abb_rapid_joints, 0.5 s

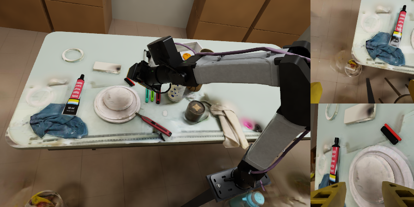R joints 33 100 63 -5 -2 54, 397 -38 125, 60 43 -67, -13 -78 -61, 40. L joints 13 76 98 -82 5 11, 276 346 323, 50 2 -86, 1 -100 -1, 94. Camera -54 94 609, 54 -28 -79, -29 -95 13
T_ROB_R: MoveAbsJ [32.6,100.4,63.2,-5.2,-2.3,53.9], vmax, fine, tool0;
T_ROB_R: g_MoveTo 39.5;
T_ROB_L: MoveAbsJ [12.7,76.5,98.4,-82.4,5.4,10.5], vmax, fine, tool0;
T_ROB_L: g_MoveTo 94.4;

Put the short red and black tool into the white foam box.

T_ROB_R: MoveAbsJ [26.5,110.7,82.0,-27.9,-9.7,21.8], vmax, fine, tool0;
T_ROB_R: g_MoveTo 40.3;
